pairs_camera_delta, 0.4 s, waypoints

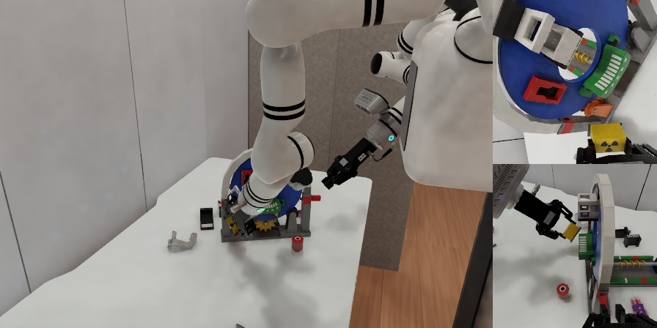R 195 45 919, -70 70 17, -12 -35 93, 15. L -28 132 850, -27 45 85, 55 80 -25, 40. Camera 515, 0 -93 -37

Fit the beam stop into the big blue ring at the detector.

R: position x=+0 y=+0 z=+0 rotation rx=+0.0 ry=+0.0 rz=-0.1 grip=-1 | L: position x=+34 y=+21 z=+5 rotation rx=+13.6 ry=-5.9 rz=-22.2 grip=-40
